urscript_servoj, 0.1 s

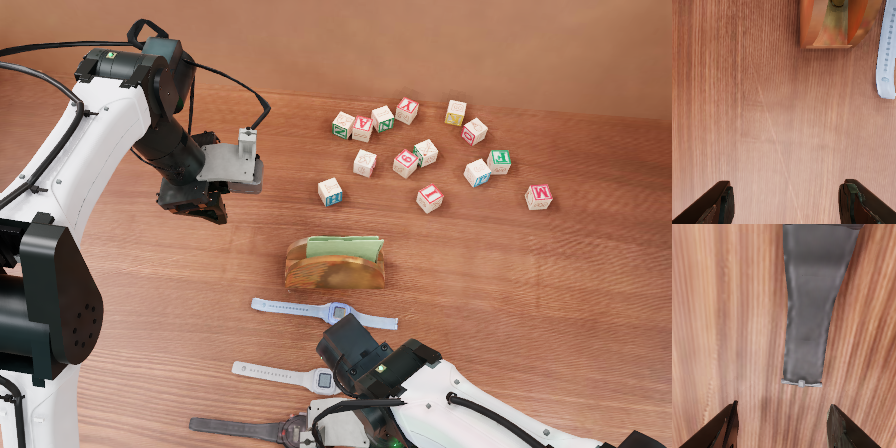R joints 44 93 47 -46 -1 -51, 172 -78 31, -4 -1 -100, 100 7 -5, 39. L joints -4 130 119 -78 19 82, 442 169 132, 1 -33 -94, -100 -8 1, 44. Camera 40 -17 805, 50 3 -87, 10 -99 2
servoj([0.7601, 1.6308, 0.8289, -0.7984, -0.0180, -0.8832]) # right
rq_move(146) # right
servoj([-0.0635, 2.2655, 2.0737, -1.3551, 0.3313, 1.4321]) # left
rq_move(132) # left

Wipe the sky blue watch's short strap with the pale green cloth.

servoj([0.7576, 1.5729, 0.8963, -0.8691, -0.0200, -0.8860]) # right
rq_move(145) # right
rq_move(136) # left
